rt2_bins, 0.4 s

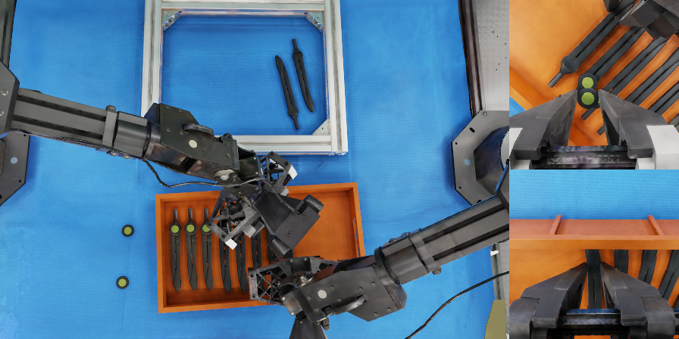R -183 -80 18, 11 0 -99, -9 100 -1, 12. L -95 -34 47, -27 -31 -91, -76 65 0, 20. Camera -162 16 787, 19 -4 -98, 1 -100 4

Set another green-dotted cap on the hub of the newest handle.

0 128 128 128 128 128 128 237 131 120 125 128 128 127 205
